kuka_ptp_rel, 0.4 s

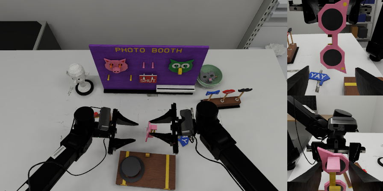R joints 27 78 60 1 -63 -14, 244 -19 262, 3 99 -10, 100 -2 2, 38. L joints -20 75 45 15 70 17, 248 47 206, -3 -99 -10, -100 3 1, 58. Camera 5 0 908, 49 1 -87, 1 -100 -1

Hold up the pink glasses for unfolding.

R: GRIP(0.0)
L: PTP_REL {A1 -3.79, A2 1.46, A3 1.01, A4 1.13, A5 -3.48, A6 -0.59}
L: GRIP(57.4)
